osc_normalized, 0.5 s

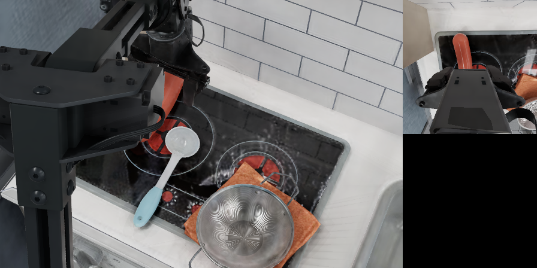R 363 139 62, 3 1 -100, 2 -100 -1, 51. Camera -6 -114 630, 48 27 -83, 49 -87 0

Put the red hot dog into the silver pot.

[-0.001, 0.023, -0.036, 0.000, 0.000, 0.000, -1.00]
